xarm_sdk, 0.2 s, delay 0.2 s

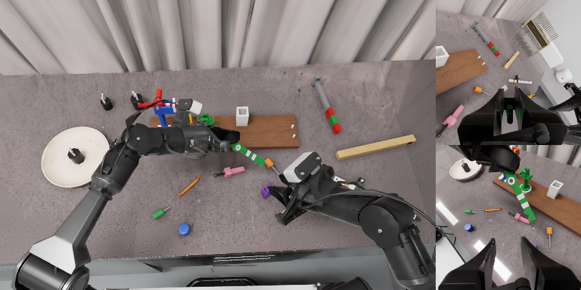R 217 -125 234, 49 57 -66, 67 -73 -13, 32. L 327 -31 239, 26 -86 -44, -56 -50 66, 13. Camera 2 9 852, 45 -1 -89, -3 -100 0
right.set_servo_cartesian([216.7, -124.8, 233.7, -168.9, -47.6, 34.7])
right.set_gripper_position(269)
left.set_servo_cartesian([326.9, -31.3, 239.2, 123.6, -37.8, -5.7])
left.set_gripper_position(108)

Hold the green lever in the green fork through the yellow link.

right.set_servo_cartesian([228.4, -116.4, 227.3, -147.0, -41.0, 6.4])
right.set_gripper_position(272)
left.set_servo_cartesian([328.5, -29.4, 240.8, 122.5, -38.5, -5.2])
left.set_gripper_position(0)
